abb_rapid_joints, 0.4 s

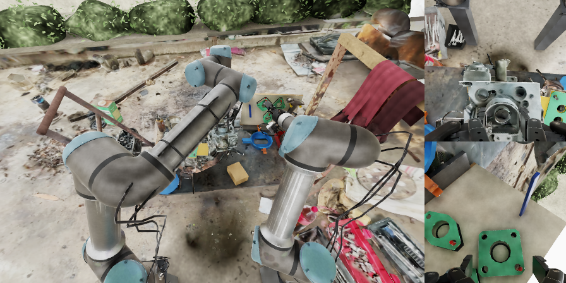R joints 65 -58 112 -211 -58 40, 756 -354 220, 93 15 -32, 16 64 75, 79. L joints 47 -65 57 -72 -100 -46, 517 -55 336, -23 -1 -97, -7 100 1, 45. Camera -43 26 924, 63 -4 -77, -8 -100 -2
T_ROB_R: MoveAbsJ [64.9,-57.9,111.6,-211.0,-58.2,40.3], vmax, fine, tool0;
T_ROB_R: g_MoveTo 78.8;
T_ROB_L: MoveAbsJ [47.2,-65.0,56.8,-72.3,-99.8,-45.9], vmax, fine, tool0;
T_ROB_L: g_MoveTo 44.9;

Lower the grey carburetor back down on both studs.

T_ROB_R: g_MoveTo 78.4;
T_ROB_L: MoveAbsJ [50.2,-62.5,51.5,-67.2,-100.5,-39.9], vmax, fine, tool0;
T_ROB_L: g_MoveTo 4.4;
